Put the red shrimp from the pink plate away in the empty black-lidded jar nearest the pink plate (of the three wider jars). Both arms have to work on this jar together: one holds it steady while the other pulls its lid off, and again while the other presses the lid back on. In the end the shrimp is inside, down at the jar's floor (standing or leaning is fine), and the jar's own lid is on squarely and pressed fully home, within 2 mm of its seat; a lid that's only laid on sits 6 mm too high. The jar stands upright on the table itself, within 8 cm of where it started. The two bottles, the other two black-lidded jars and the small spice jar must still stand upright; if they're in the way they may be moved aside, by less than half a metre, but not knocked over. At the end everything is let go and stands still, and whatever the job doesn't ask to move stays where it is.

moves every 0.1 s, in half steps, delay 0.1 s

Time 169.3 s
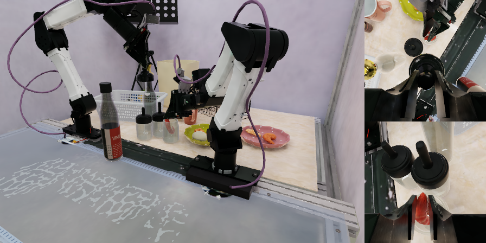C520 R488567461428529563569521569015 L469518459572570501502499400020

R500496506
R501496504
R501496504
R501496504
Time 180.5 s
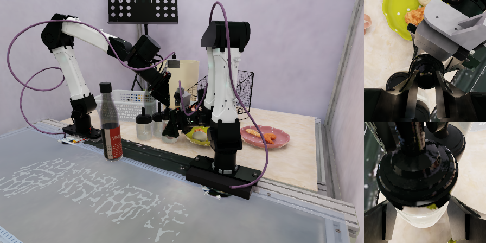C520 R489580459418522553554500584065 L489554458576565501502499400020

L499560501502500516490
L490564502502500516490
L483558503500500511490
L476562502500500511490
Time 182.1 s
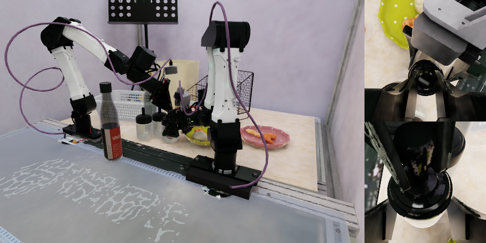C520 R489580459418522552554500584065 L491560458584554499501496400020

L435614507508498544490
L500500500500500500490
hold
L497506500
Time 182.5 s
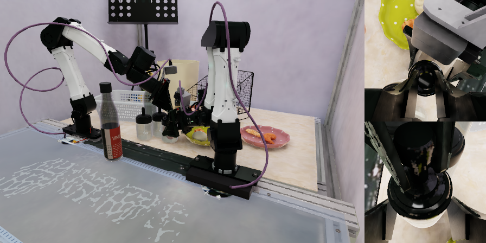C520 R489580459418522553554500584065 L491560458585553499502496400020

L497512497
L499512496
L499512496
L499512496
L497512497
L497510497
L497510497
L497510497
L499510499
L497510500
L497510500
R500500497499500499522 L497510500500500503519
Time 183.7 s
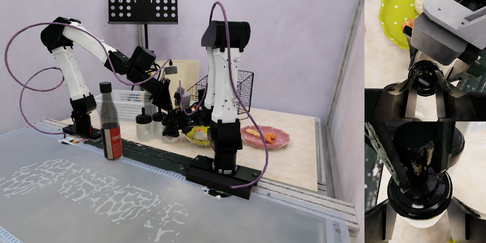C520 R489580459418522553554500584065 L491560458584554499501496400020

R500500497499500499522 L497510500500500503519
R500504494497500500521 L497506500499500501518
R496494496501498501500 L497492500
R496492493501496501500 L497468500497500489500
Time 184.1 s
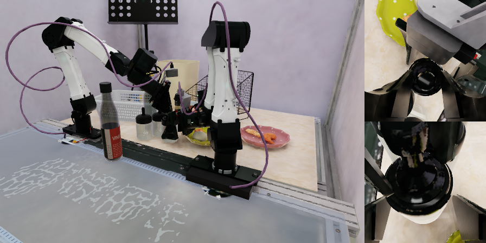C520 R490583458419526553556502583086 L490562458583556499501496400038

R497494489499494501500 L497454500497500483500
R500492480493492502500 L497436500495498479500
R504490476492490500500 L496424501495498473500
R511486463487486499500 L494422503495498473500
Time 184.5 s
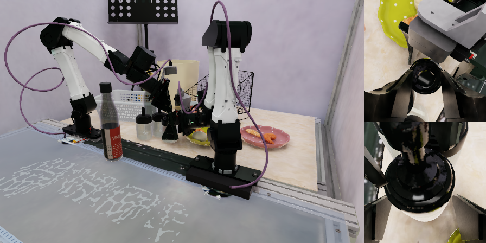C520 R490583457420528552556505583086 L490559458584553498501496400038

R518486456484482499500 L493422504495498473500
R529472456490484499500 L493428504495498476500
R533460457494484497500 L493434504495498476500
R536444468504486499500 L494446503497498480500
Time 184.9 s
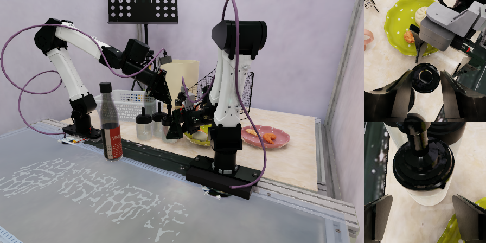C520 R495581453420533550555507583086 L489550458589545498501494400038

R534436477511488497500 L496454504497498483500
R525446483510490498500 L497466503498498487500
R515458487507490501500 L499472501497498489500
R503472489503488503500 L499474501498498490500
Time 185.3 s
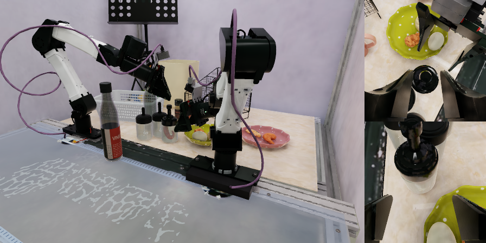C520 R502573452422533554557500582086 L489547458591542497500493400038

R494476494504488504500 L499474501498498490500
R489474497507488504500 L500474503498498490500
R487472502510488507500 L500474503498498490500
R489470503511490505500 L499476501498498490500
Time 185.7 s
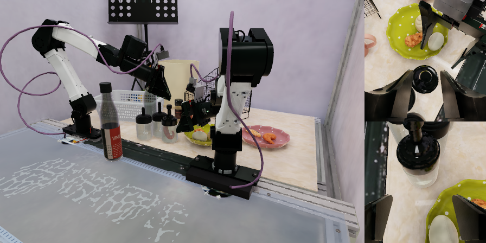C520 R503573451422536552557503582086 L489547458591541497500493400038

R489468506513490507500 L499482501498498493500
R490470507511492505500 L501490501
R492476506510494504500
R496486504507496501500
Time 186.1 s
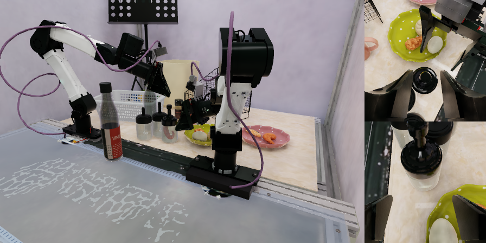C520 R502571451420533550554502584086 L488544459592538497500492400038

R499492504
R501496504
R501498504
L501504499
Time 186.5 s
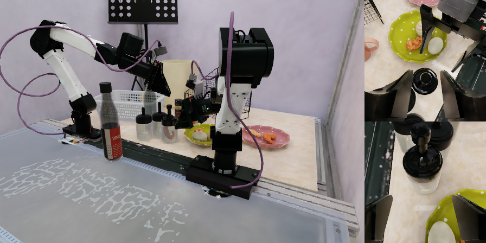C520 R502569451419531550552500585086 L488543459593537498501492400038

L501504499
L500506497
L500506497
hold
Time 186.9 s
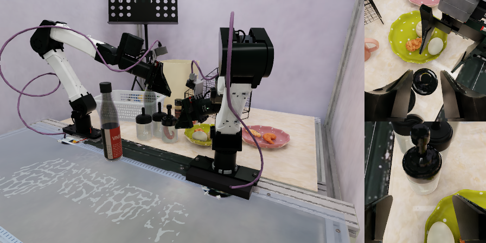C520 R502569451419530550552500585086 L489544459593537498501492400038

hold
hold
hold
hold
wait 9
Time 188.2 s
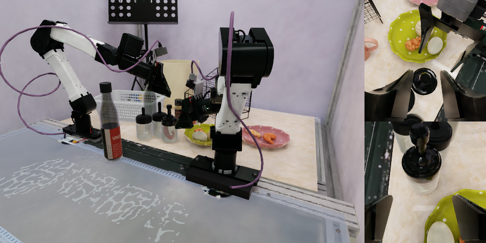C520 R502569451419531550553500585086 L489544458593538498501492400038

hold
hold
hold
hold
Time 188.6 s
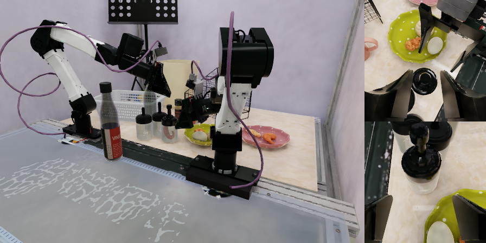C520 R502569451419531550553500585086 L489544458593538498501492400038

done
